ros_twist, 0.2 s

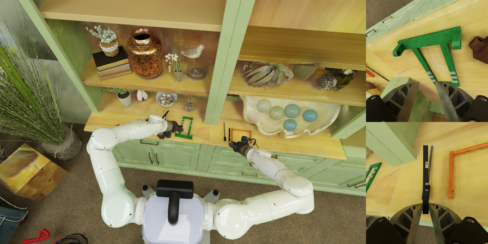R 514 -319 48, 67 42 -62, 10 -87 -48, 7. L 575 21 89, 40 -50 -76, 50 82 -28, 22. Camera -100 -33 1222, 54 3 -84, 7 -100 1

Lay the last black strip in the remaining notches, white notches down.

right_twist: {linear: {x: 0.000, y: 0.087, z: -0.001}, angular: {x: 0.25, y: -0.11, z: 0.02}}
right_gripper: {position: 0.000}
left_twist: {linear: {x: -0.015, y: -0.091, z: 0.011}, angular: {x: -0.20, y: -0.02, z: 0.16}}
left_gripper: {position: 0.022}
